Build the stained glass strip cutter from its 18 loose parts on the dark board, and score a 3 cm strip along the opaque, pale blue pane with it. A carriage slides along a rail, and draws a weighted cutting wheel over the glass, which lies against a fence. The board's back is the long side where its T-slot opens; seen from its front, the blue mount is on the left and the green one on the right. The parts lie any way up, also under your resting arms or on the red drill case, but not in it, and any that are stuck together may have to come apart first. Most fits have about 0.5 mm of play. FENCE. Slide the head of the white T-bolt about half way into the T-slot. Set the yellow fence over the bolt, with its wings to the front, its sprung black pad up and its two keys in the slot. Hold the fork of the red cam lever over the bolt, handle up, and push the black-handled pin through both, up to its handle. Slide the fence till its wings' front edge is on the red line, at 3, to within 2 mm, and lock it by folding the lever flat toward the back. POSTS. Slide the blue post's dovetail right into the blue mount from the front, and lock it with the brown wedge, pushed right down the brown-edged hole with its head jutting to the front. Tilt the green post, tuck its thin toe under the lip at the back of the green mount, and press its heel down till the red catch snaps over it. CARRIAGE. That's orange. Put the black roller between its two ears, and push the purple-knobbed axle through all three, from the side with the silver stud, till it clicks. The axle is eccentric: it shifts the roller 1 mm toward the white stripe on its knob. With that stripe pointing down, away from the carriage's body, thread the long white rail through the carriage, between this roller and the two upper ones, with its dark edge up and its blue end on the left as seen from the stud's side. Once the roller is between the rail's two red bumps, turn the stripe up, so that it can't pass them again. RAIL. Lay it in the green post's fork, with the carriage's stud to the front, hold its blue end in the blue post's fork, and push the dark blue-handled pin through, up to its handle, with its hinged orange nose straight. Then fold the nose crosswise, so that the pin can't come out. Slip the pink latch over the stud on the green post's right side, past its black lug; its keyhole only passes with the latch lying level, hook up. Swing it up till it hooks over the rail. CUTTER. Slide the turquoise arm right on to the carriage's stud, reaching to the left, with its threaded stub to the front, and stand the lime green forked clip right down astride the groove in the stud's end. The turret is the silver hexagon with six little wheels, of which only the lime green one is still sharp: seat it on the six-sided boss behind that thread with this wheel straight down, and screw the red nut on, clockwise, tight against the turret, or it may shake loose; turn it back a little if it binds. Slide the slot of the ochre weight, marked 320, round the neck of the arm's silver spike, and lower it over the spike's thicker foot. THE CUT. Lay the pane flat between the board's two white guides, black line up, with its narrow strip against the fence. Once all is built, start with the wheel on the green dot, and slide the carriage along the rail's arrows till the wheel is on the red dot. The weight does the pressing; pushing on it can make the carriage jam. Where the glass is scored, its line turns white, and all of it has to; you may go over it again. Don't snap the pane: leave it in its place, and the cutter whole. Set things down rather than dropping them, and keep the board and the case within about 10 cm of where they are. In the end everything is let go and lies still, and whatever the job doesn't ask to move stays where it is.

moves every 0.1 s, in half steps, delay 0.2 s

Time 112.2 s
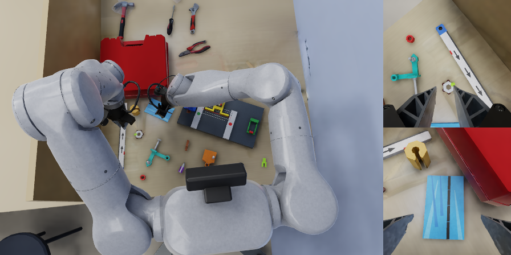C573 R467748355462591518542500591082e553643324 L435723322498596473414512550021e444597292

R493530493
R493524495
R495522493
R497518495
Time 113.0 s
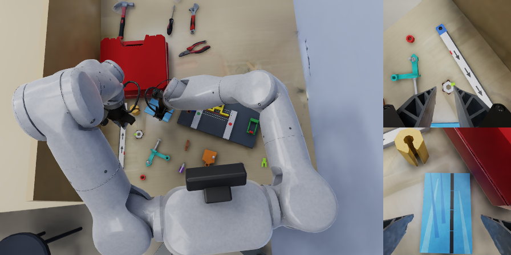C573 R465756354464592517543501590082e547650323 L435723322498596473414512550021e444597292

R501508496
R500504498
R501504496
R503504496
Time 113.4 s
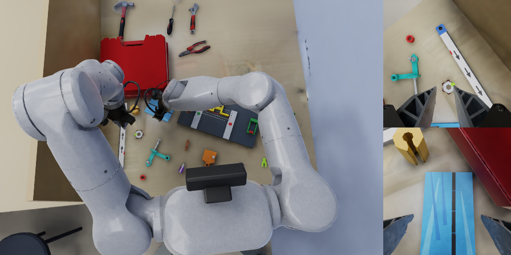C573 R464757354464592516543501590082e546651322 L435723322498596473414512550021e444597292

R503504496
R501502496
R501502496
hold
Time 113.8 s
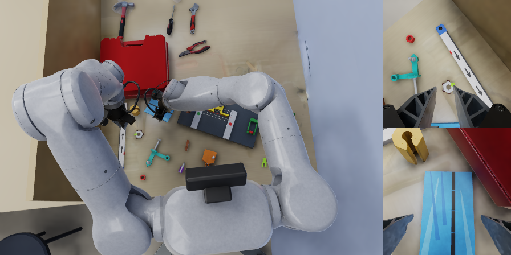C573 R464758354464592516543501590082e546651322 L435723322498596473414512550021e444597292

hold
hold
R498508502
R495516503
R495516505
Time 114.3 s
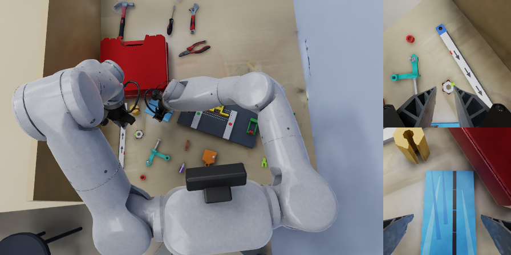C573 R464758354464592516543501590082e546651322 L435723322498596473414512550021e444597292

R497510504
R497508504
R497510504
R497512504
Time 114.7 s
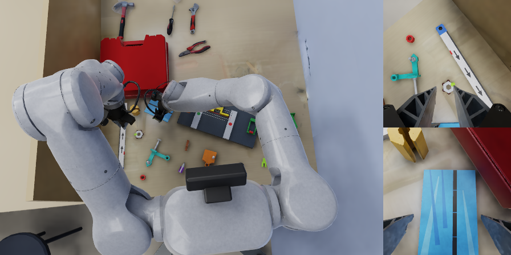C573 R463761354464592516543501590082e544654322 L435723322498596473414512550021e444597292

R497512504
R497508504
R498504502500502498460
R500500502500502498460
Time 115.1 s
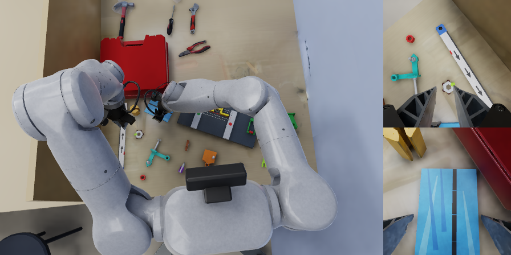C573 R463763355464592516543501590082e543655321 L435723322498596473414512550021e444597292

R500500502500500500460
R500500502500500500460
R502500502500500500460
hold
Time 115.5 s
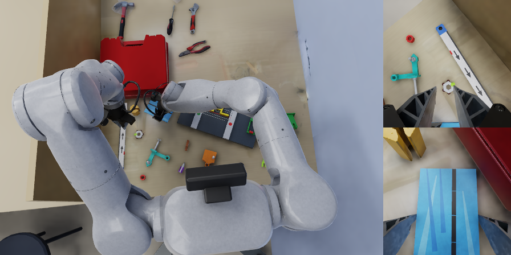C573 R463763355465592516543501590074e543655321 L435723322498596473414512550021e444597292

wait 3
R502454502
R502410502
R514384504
R535386499
R555394494502498500490
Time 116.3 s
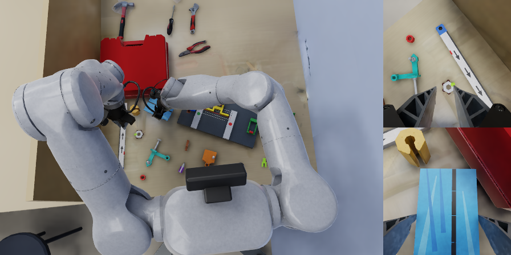C573 R464750354465593516543501590074e548646323 L435723322498596473414512550021e444597292

R562398493502496502490
R564424491
R564448491502498502490
R564462487500496500490
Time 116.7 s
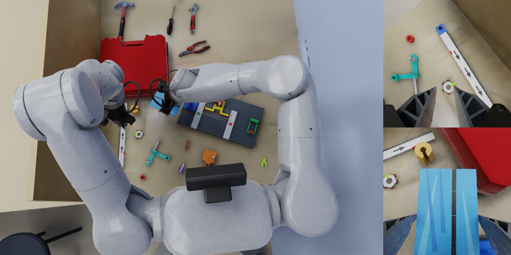C573 R475735352465592515541501591074e560633323 L435723322498596473414512550021e444597292

R542476492
R543486494
R559492486502498502490
R573490482500496502490
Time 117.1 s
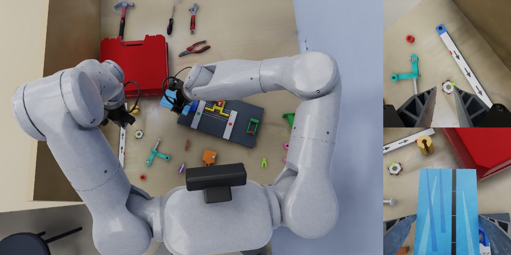C573 R485728349465592515539500592074e571626321 L435723322498596473414512550021e444597292

R544490490e534478485
R544498492e530482486
R557504486500498500490
R572510480500498500490
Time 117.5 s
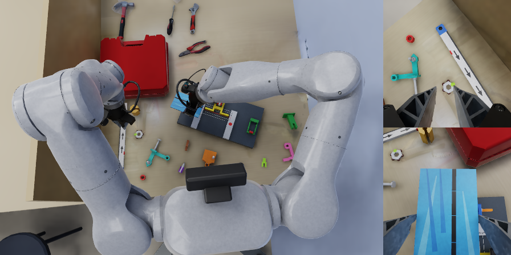C573 R496728347464592514537501593074e580623318 L435723322498596473414512550021e444597292

R542502490
R540516489498498500490
R548528489
R561540482
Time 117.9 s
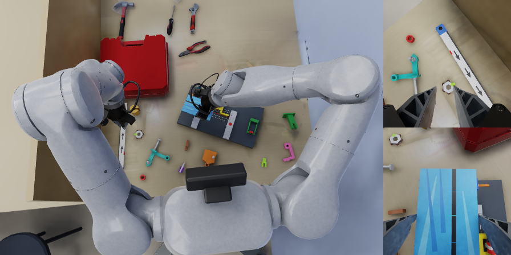C573 R507730344464592514536500593074e588622314 L435723322498596473414512550021e444597292

R551548483498498502490
R543558484
R536558487
R523540491
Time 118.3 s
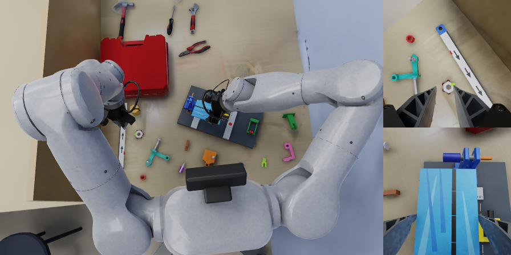C573 R517738342464592513533500594074e593624313 L435723322498596473414512550021e444597292

R513534496
R508534499
R509534495
R505526497
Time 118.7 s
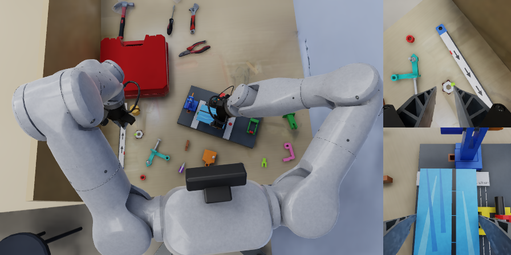C573 R522747341463592512534501594074e595629314 L435723322498596473414512550021e444597292

R503522496
R502518498
R500514498
R500512500
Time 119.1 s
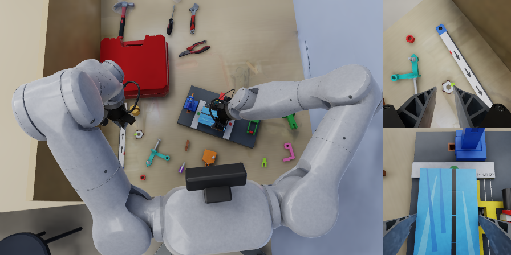C573 R523752340464592512534501594074e594632315 L435723322498596473414512550021e444597292

R500512498
R502514498
R500510498
R498504500
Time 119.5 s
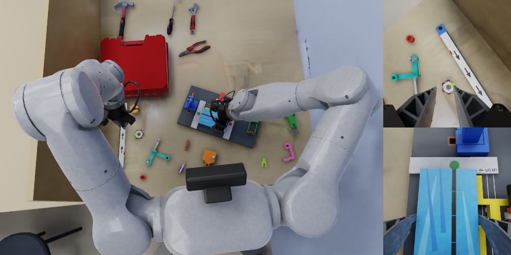C573 R524754340464592512534501594074e594634315 L435723322498596473414512550021e444597292

hold
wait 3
R498502500500498500490
R498504500
R498506500
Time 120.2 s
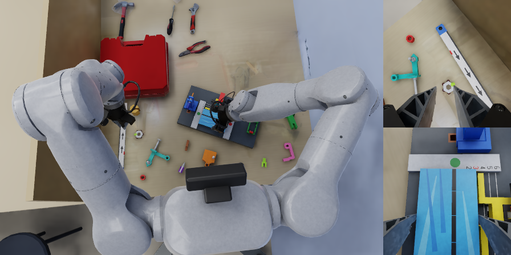C573 R524756340464592512534501594074e593635316 L435723322498596473414512550021e444597292

R498508500
R500506500
R498506498
R498504498
